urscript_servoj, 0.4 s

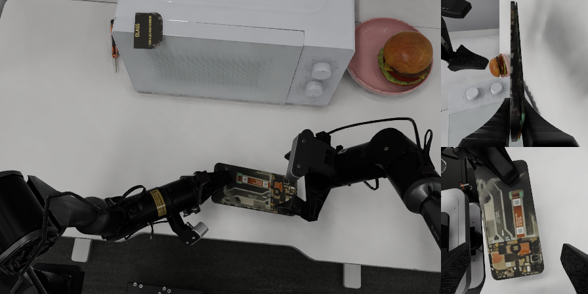R joints 12 85 -48 43 57 -89, 233 -124 154, -2 58 -81, 98 -16 -14, 98. L joints -49 107 -22 13 -61 94, 236 -7 124, 51 -81 -29, -8 29 -95, 9. Camera 6 -22 942, 34 3 -94, 9 -100 0
servoj([0.2109, 1.4867, -0.8371, 0.7492, 0.9945, -1.5603]) # right
rq_move(5) # right
servoj([-0.8484, 1.8648, -0.3916, 0.2263, -1.0627, 1.6339]) # left
rq_move(233) # left

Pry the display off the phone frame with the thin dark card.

servoj([0.3084, 1.4199, -0.8890, 0.7703, 0.7736, -1.2277]) # right
rq_move(1) # right
servoj([-0.8723, 1.8643, -0.3944, 0.1677, -1.0641, 1.5230]) # left
rq_move(251) # left
